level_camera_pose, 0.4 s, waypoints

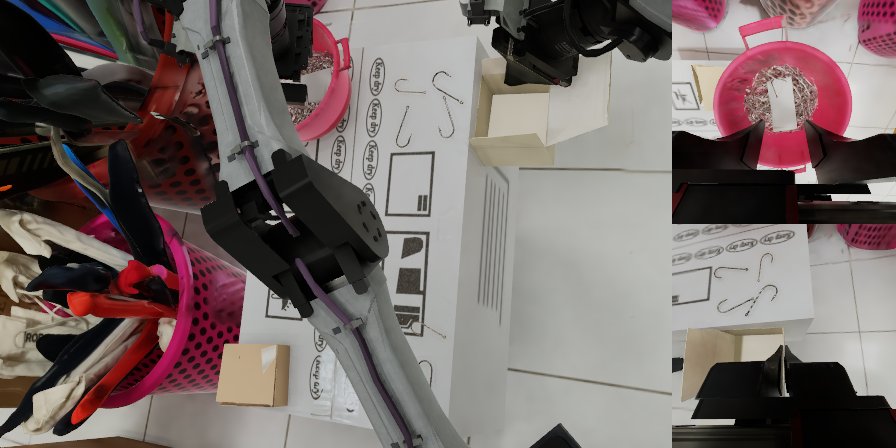R -140 725 356, -86 51 8, 16 12 98, 2. L -377 633 366, -47 88 6, 10 -1 100, 63. Camera 697, -45 86 24, 89 46 0
R465681339414551508516512598002 L406658342453588506510499600063

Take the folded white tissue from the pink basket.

R465681339414550508516512598000 L404663342453588506510498600062
